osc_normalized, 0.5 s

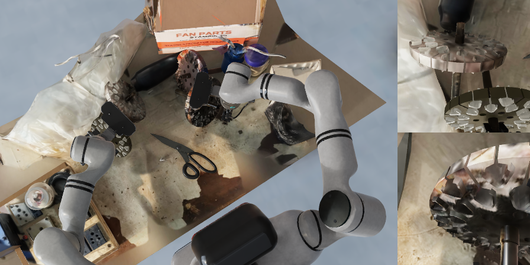R 365 -225 14, 0 0 -100, 70 -71 0, 51. L 461 119 82, 22 -6 -97, -95 -22 -20, 15. Camera 136 24 1477, 15 -10 -98, -54 -84 0

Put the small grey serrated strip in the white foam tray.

[-0.001, -0.002, -0.002, -0.007, -0.002, 0.003, -0.23, 0.000, 0.000, 0.000, 0.003, -0.003, -0.001, 1.00]
